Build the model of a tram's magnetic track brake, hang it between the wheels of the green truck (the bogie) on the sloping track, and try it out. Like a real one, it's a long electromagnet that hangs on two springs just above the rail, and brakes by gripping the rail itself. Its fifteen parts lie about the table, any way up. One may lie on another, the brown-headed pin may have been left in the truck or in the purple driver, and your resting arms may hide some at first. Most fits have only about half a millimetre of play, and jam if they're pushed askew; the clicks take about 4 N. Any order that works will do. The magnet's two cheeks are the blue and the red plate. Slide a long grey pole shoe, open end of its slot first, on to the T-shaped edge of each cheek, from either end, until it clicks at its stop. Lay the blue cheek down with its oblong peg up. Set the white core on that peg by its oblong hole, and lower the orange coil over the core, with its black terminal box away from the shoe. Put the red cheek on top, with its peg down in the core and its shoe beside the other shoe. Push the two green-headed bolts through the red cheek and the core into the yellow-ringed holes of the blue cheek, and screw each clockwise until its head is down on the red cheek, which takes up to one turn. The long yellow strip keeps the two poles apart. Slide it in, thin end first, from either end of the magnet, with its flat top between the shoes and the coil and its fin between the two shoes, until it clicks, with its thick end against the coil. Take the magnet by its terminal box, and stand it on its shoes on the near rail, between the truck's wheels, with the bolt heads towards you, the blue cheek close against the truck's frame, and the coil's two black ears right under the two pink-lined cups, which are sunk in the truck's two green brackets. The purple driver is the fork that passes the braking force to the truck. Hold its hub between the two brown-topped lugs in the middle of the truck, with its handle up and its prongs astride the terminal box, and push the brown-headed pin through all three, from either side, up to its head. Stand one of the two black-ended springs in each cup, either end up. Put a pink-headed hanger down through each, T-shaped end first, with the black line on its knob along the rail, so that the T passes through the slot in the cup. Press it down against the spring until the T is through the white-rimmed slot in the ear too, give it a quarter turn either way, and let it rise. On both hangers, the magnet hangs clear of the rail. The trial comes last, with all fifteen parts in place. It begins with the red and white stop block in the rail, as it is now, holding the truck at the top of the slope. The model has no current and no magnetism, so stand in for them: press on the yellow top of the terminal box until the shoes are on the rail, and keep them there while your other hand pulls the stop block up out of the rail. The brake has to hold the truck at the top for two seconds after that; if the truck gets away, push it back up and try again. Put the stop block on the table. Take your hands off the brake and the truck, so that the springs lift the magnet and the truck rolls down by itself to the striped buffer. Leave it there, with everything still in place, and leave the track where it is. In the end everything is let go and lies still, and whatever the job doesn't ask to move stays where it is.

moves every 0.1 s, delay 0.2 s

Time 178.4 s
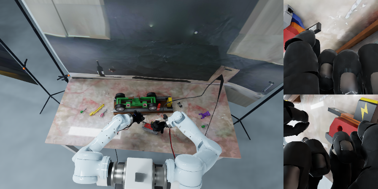C556 R522802377475586544588501548000e595726311 L495795384545586475545503589000e409745303

R508482476506501511540 L520499495504502506500
R513505463506502514530 L538496489507506509500
R512520458507502517512 L546495486509507512500
R508530468503502512505 L545499486508507510500
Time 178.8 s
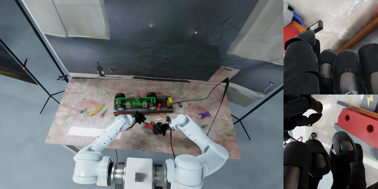C556 R525796372470582548588505547034e601724305 L498795383540589477545503589000e411746303

R503531485500502506500 L538505487506506508500
R497521497 L520513493503503505500
R498516499 L509515496
R499507501 L501511499
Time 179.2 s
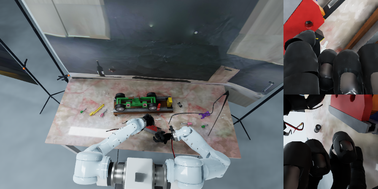C556 R526806361457572555587518546045e602727296 L514797378523596486553499585000e421748307

R500502500 L502504498
L502500498
L502500499
L502500499
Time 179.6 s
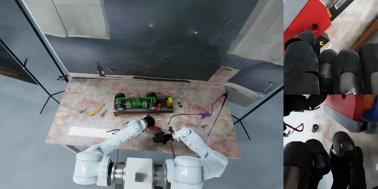C556 R526808361456571555587518546045e600729296 L515800378522597487553500585000e422748307

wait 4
L501501500
L501504500
L500506499
L500506499
L500506499
L500506499
